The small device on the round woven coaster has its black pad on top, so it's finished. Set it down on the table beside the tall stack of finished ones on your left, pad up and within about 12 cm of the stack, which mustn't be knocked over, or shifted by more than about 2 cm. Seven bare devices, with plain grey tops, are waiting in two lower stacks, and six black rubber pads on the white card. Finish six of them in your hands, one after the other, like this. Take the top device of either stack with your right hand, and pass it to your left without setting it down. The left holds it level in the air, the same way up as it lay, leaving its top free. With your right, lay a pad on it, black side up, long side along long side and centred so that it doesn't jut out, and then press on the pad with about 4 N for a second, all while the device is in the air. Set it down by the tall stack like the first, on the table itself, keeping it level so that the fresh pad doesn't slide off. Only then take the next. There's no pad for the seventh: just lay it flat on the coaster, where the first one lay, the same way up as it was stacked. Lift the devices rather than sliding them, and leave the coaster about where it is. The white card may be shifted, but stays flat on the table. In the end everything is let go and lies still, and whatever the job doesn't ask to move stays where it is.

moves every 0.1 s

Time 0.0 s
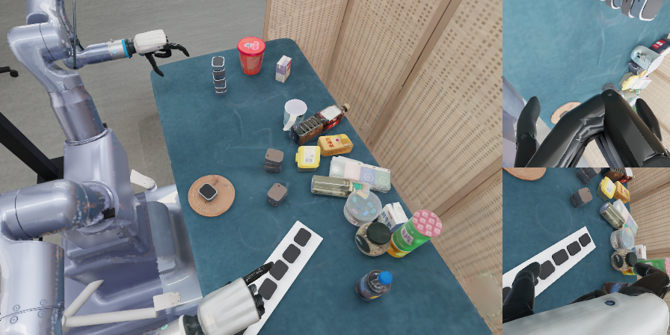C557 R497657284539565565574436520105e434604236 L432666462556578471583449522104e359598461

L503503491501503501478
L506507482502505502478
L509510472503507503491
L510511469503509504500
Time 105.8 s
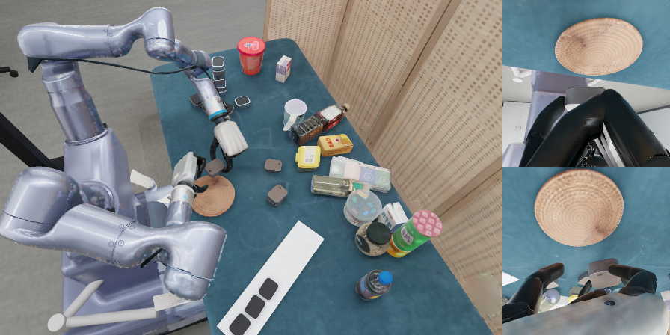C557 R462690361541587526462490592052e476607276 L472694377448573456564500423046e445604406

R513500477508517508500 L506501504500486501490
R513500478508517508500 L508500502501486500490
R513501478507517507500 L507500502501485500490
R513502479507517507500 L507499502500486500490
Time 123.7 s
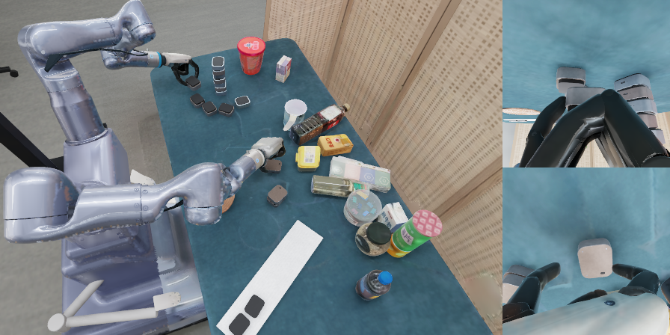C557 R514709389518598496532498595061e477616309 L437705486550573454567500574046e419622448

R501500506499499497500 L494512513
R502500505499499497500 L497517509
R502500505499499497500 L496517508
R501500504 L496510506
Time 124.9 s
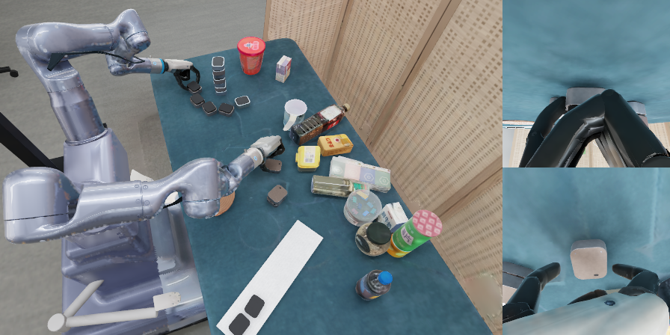C557 R515711391526596492528500596061e475619313 L436717490550573454567500574046e413629449

R500498504 L497504502
R501497502 L498501502
R500497502 L498501502
R500498502 L498501502
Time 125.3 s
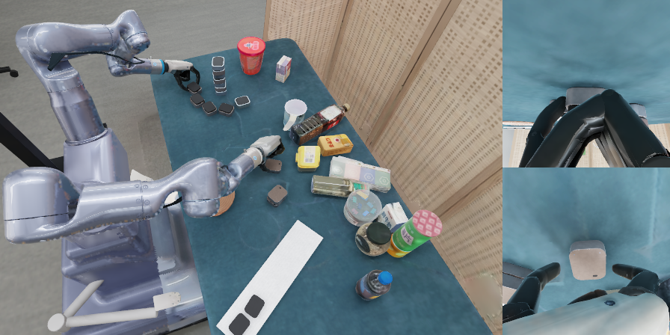C557 R515711391526596492528500596062e475619313 L436717490550573454567500574046e413630448

R500498502 L498501502
R501498502 L498501501
R500498502
hold
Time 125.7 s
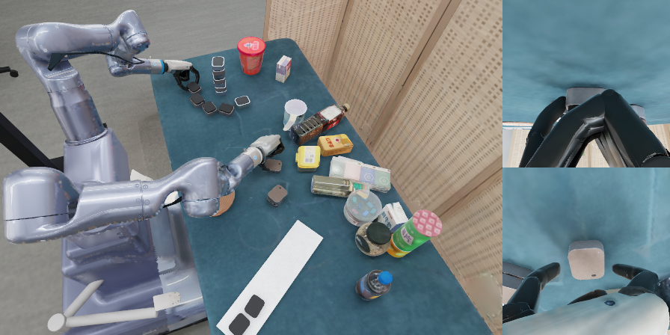C557 R515711391526596493528500596062e475619313 L435717490550574455567500575046e413630449

hold
hold
hold
R500504500499500496500 L500500500500501500523
R500509500498500493500 L500501500500501500523
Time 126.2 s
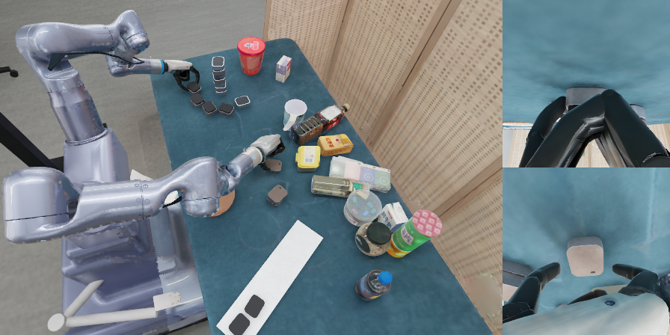C557 R516711391531595492528499596062e474620314 L435717490550574455567500574050e413630449

R497513500497500493500 L500490499500500500512
R498513500497500493500 L500480499500500500505
R499511500499501496500 L505472493
R498510500 L506471484
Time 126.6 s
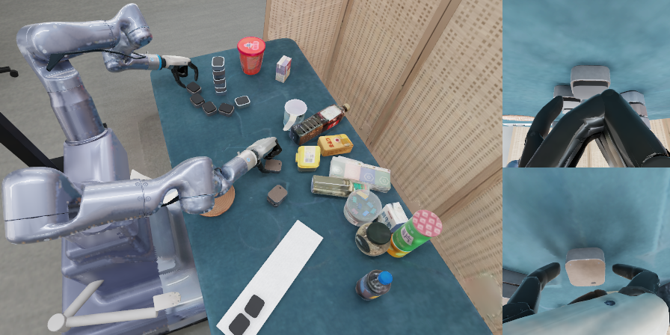C557 R515715392538592489528500596062e471625317 L435710488550574455566500575055e416625449

R500507499 L508478474499505500500
R500506499 L509484470499508500500
R499504499500500500460 L509491466498513502500
R499504499500500500460 L509494466498516503500e506491498
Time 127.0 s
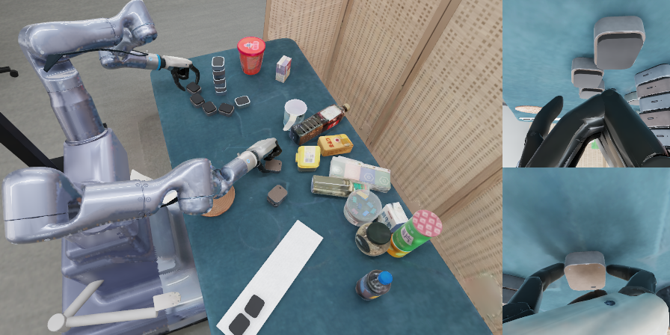C557 R515717392538592489528499596047e471626318 L437704476542574447576503565055e421621446

R500502499500500500483 L509496465498518503500e506492499
R499501499500500501487 L509495465497517502500
R499494498499500501487 L510495465497517502500
R499486498499500500487 L510496464498518503500
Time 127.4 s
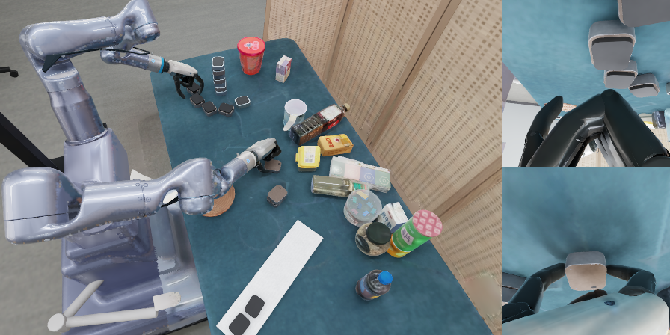C557 R514716391537592489528501596046e472624317 L441703462525573437589509545055e425619444

R496481497499496500490 L511496465499518503500
R491480494497493501490 L512496466499518502500
R487485490494490501490 L513496466499517502500
R484488488494487501490 L513496466499517502500e514489487
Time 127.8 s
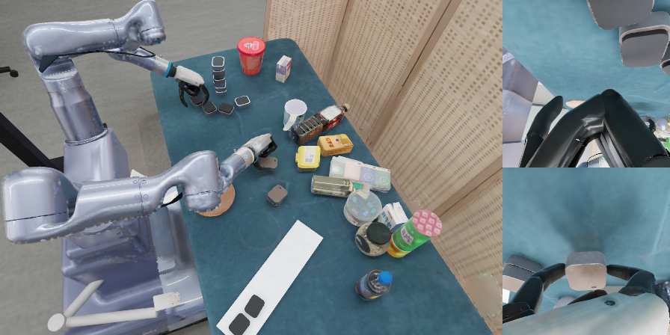C557 R509709389537592488517506598046e476614314 L446701448506573432597512522055e430617438

R482491487494485500490 L514496466499518502500e514488486
R482493485494486500490 L515496468499517502500
R480494485495486500490 L516496468500518501500
R480494485497485499490 L515496468500518500500
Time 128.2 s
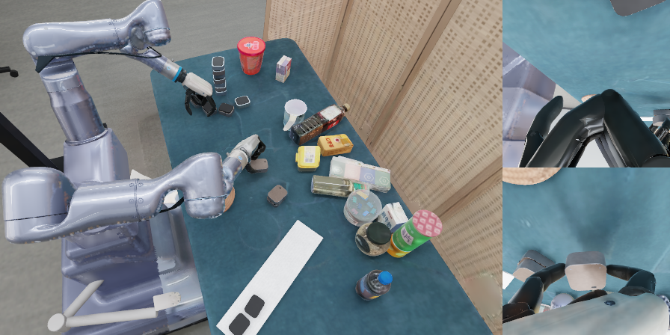C557 R501706384539591490496513599046e478607307 L452700435489573432599514498055e436613431

R480494485499484499490 L515496468500518500500
R479493485500484499490e503492478 L515497468500518500500
R480493485501484499490e502492480 L515497468500517499500
R480493486503484500490 L514497468500517499500e508490484
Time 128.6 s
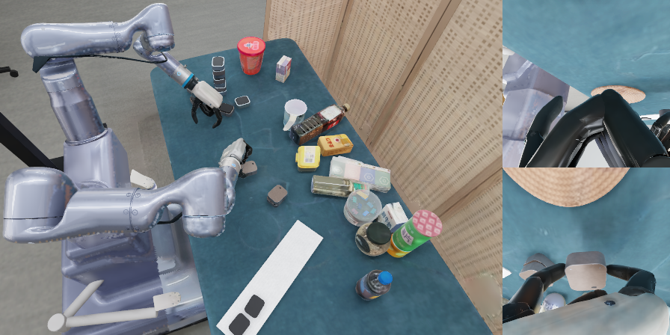C557 R492703378539592500474511596046e480604298 L458698421473573437596513474055e440611423

R481494486505485500490 L515497468500518499500e507490485
R481494487505485500490 L516496468499518498500
R481494488506485501490 L515496468498517498500
R481493489507485501490 L514497467498517498500
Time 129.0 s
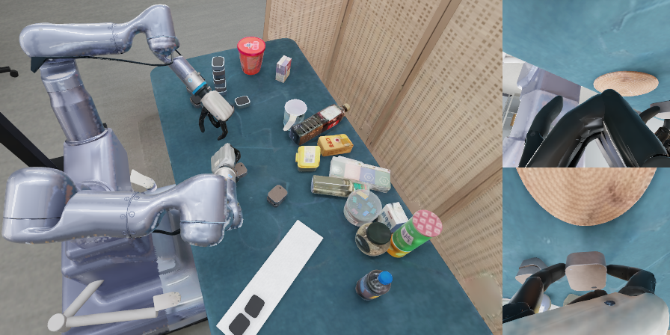C557 R483700374536592515455503589046e480603294 L464697409461573444587509451055e443609416

R478494489504490501490 L514497468499517497500
R476494490501496501490 L514496468498517497500
R475493492 L514496468498518498500
R476494492 L514497467498518497500
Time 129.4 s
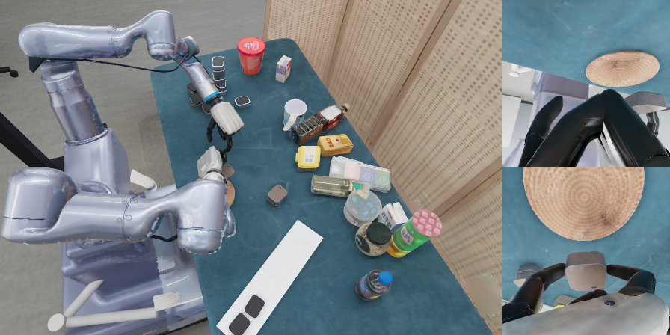C557 R473697370534592520448500586046e479601291 L471695395451573453573504431055e444609411

R475494494 L513497467497518497510
R475494495 L512497468497517498510
R486497497 L507499481499510499507
R489498498 L500500483500504499500
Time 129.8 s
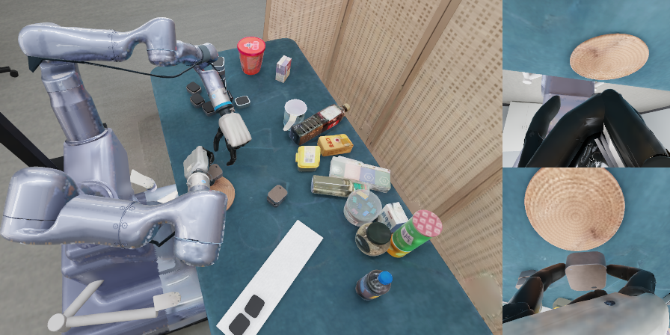C557 R465695369534592520449500586046e479601287 L475694385445573460559500419061e444611408

R488497499 L497500481e502492488
R485497499 L499498478e502491488
R494498500 L496499486
R499499502 L492500491
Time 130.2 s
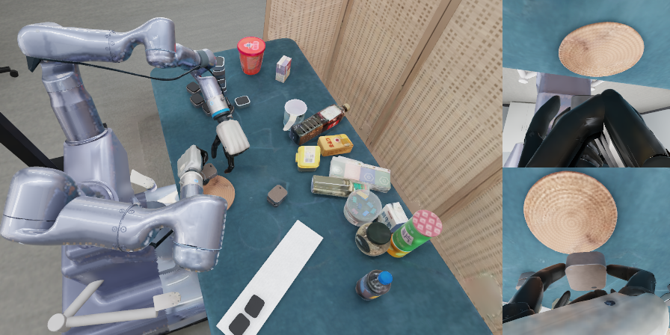C557 R461694369534592520449500586046e479601285 L473694378445574460559500419062e445608403

R501499503 L491500493
R500499503 L493500493
R500500503 L495500494
R501500503 L495499495
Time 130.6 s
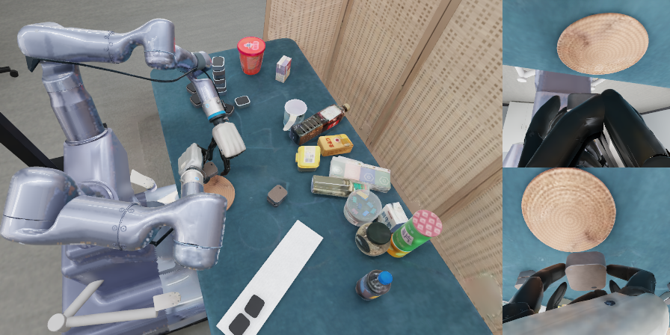C557 R461694370534592520449500586046e479601286 L470695376445574460559500419062e445608401

R503500503 L495499495
R504501503 L495500495
R503501503 L496500496
L498499497
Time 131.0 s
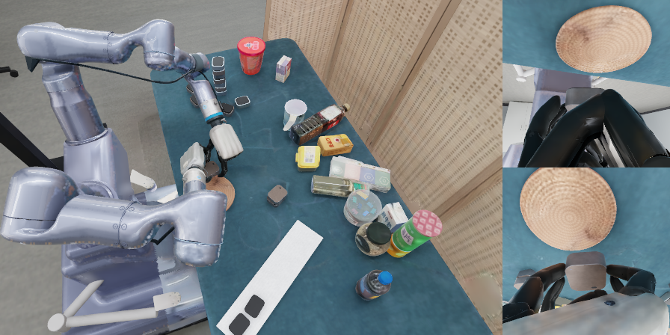C557 R463694371534592519449500586046e479601287 L468695375445573460559500419062e445607400

L499499498
hold
hold
hold
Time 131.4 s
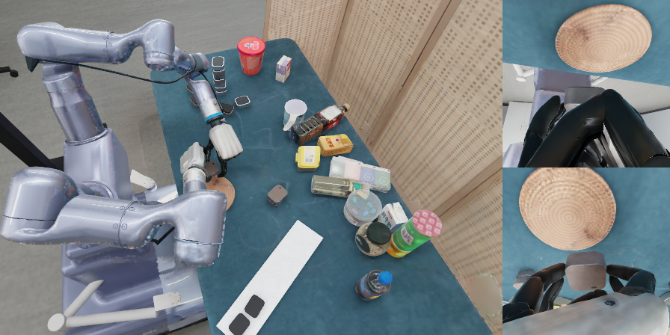C557 R463694371534592519449500586046e479601287 L468695375445573460559500419062e445607400

L500499499500501500460
L499500499500501500460
L500500499500500500484
L501499499499500500487
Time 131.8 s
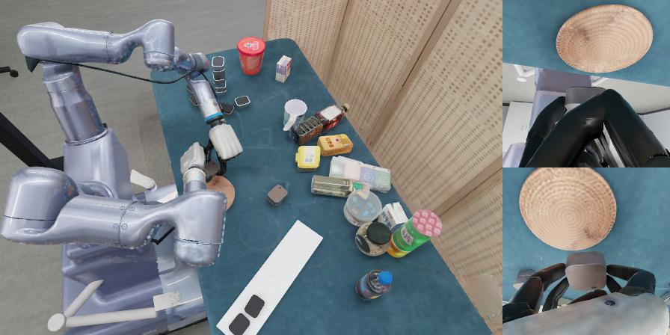C557 R463694371534592519449500586046e479601287 L468695375445574461559501419046e445607399

L501499499499500500487
L500499499499500500487
hold
hold
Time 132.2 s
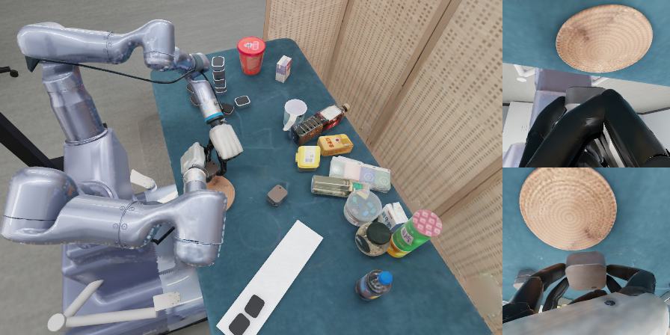C557 R463694371534592519449500586046e479601287 L468695375445574461558500419046e445607400

R499499500501500500521
R499499500501500500521
R492495493500500500512
R487493486
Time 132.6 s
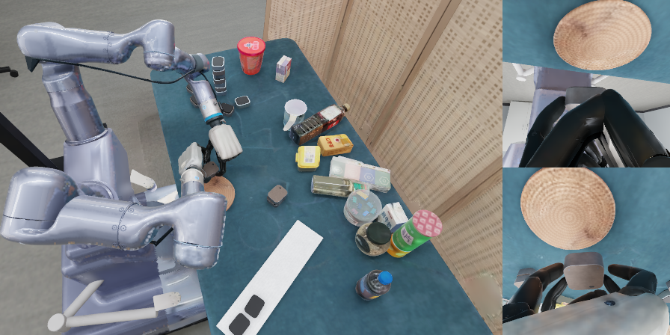C557 R461692370534592520449500586052e478601285 L468694374445573460558499419046e445607400

R490494479502505503500 L506501505
R498498474504510504500 L510502510
R504503470504515506500 L509503511502498500490
R505503471506517507500 L507503510502497501490
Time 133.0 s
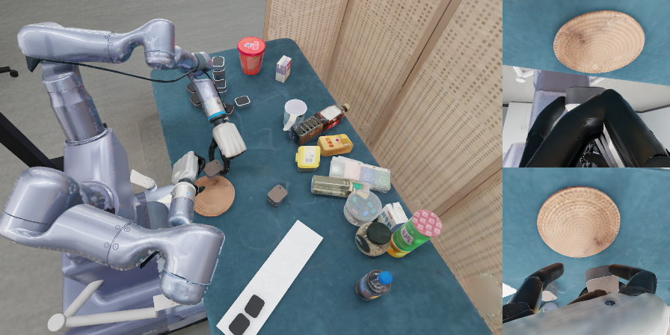C557 R459691361531592522462491592052e475604274 L471694376445573459559499419046e445608401

R506504471506518507500 L507502508501492501490
R505504472506517507500 L507502508501487500490
R506504473507517507500 L506502506501485500490
R507505473507518507500 L507501505501485500490
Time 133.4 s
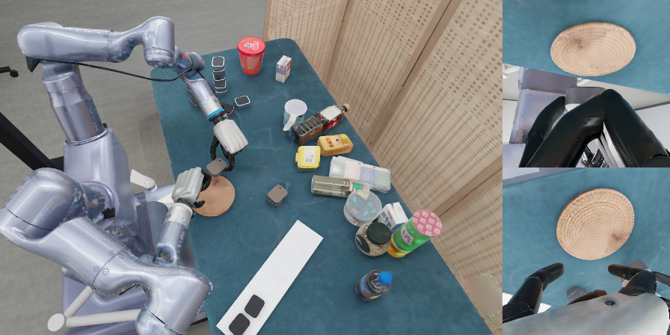C557 R462692350528593524487478597052e468612261 L474694378453573450572499431046e445606401

R507505473506518507500 L507502505501485501490
R507505473506517507500 L507502504501485501490
R508506473506517507500 L507501504502485500490
R508507473506517506500 L507501503501485500490
